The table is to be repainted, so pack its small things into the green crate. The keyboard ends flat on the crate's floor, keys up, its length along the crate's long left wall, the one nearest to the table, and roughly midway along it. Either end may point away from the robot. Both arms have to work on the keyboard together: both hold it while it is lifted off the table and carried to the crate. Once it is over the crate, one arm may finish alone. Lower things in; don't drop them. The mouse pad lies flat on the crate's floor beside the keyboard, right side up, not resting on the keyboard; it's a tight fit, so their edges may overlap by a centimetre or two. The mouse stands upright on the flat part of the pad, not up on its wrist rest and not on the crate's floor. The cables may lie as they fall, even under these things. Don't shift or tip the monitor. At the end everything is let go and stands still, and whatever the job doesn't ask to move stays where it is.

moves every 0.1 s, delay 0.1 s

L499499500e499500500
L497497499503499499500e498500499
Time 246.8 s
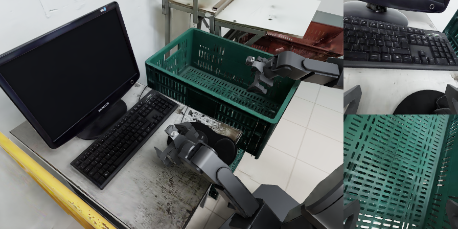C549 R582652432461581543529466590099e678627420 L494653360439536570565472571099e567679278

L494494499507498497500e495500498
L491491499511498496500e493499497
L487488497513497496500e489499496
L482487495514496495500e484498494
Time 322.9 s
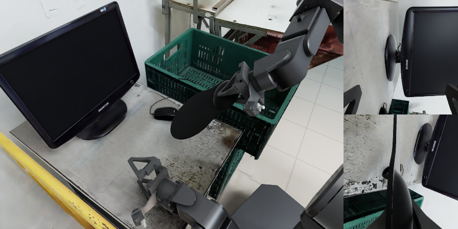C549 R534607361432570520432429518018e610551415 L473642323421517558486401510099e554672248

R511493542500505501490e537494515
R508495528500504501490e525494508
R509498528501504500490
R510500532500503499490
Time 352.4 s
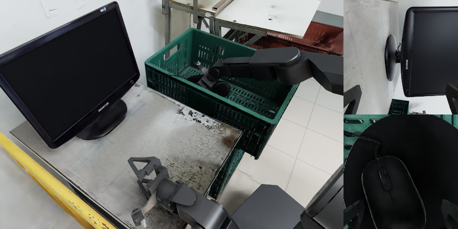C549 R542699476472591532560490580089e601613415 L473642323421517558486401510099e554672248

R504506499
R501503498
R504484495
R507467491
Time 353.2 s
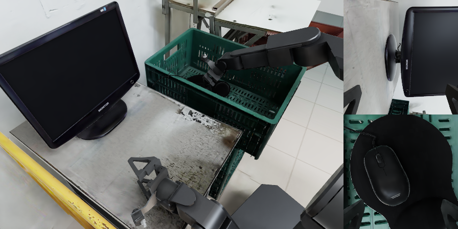C549 R549685473473591533562490577089e618598426 L473642323421517558486401510099e554672248

R522452467498496503506
R524447470499496504506
R523445469500496505506
R524446469499497504500
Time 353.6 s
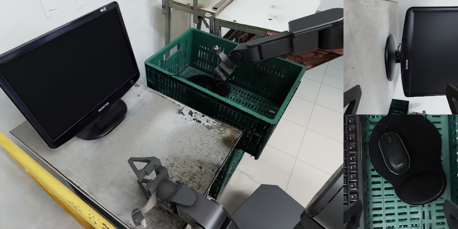C549 R560665462469590532562493579095e638583432 L473642323421517558486401510099e554672248

R524447468499496504505
R523445470500496505500
R514464480500497504500
R504484490
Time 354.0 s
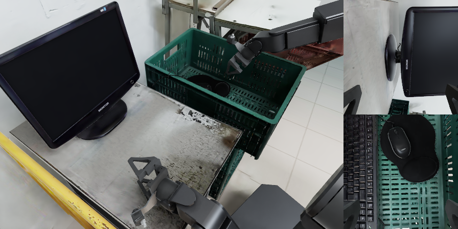C549 R569648452464588530559497580099e652574432 L473642323421517558486401510099e554672248

R500497498
hold
hold
hold
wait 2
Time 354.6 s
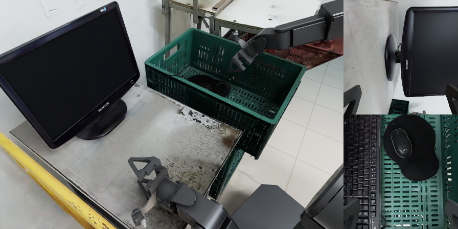C549 R569647452463588530559498581099e655573432 L473642323421517558486401510099e554672248

hold
hold
hold
hold
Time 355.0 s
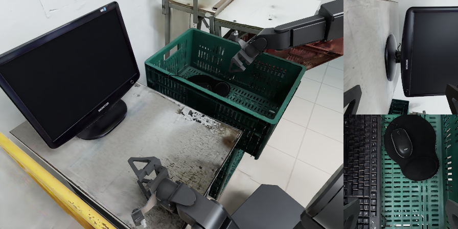C549 R569647452463588529559498581099e655573432 L473642323421517558486401510099e554672248

hold
hold
hold
hold
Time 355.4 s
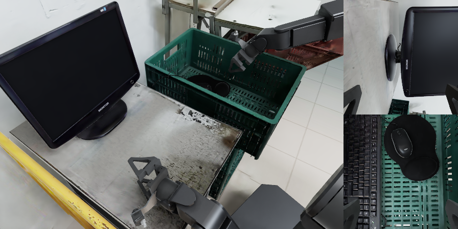C549 R569647452463588529559498581099e655573432 L473642323421517558486401510099e554672248

hold
hold
hold
hold
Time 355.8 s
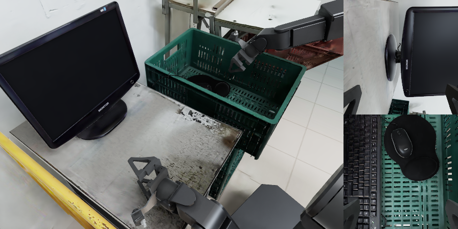C549 R569647452463588529559498581099e655573432 L473642323421517558486401510099e554672248

done
